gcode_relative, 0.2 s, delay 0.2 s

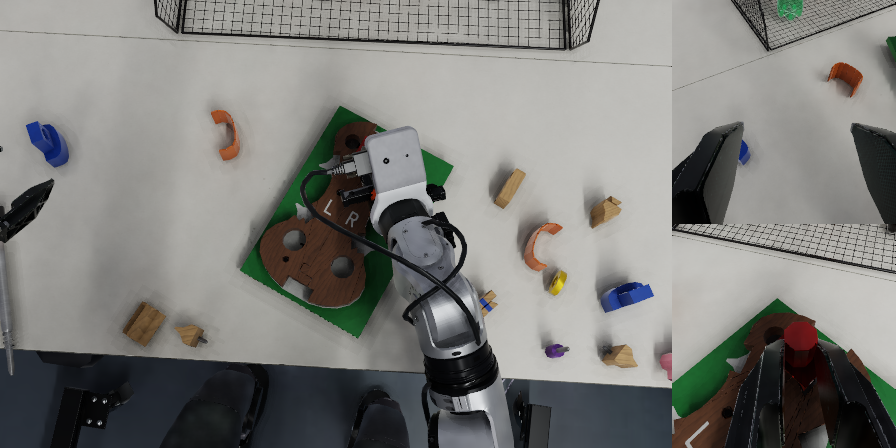R 401 -20 85, 76 40 -51, 47 -88 0, 16. L 279 307 173, 81 -29 -50, -34 -94 -1, 59. Camera 144 -33 823, 22 5 -97, 21 -98 0

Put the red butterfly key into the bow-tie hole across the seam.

T1 G91 G1 X-1.4 Y-1.8 Z-3.9 A0.6 B-1.2 C0.1 S0.0
T2 G91 G1 X0.0 Y0.0 Z0.0 A0.0 B0.0 C0.0 S60.0
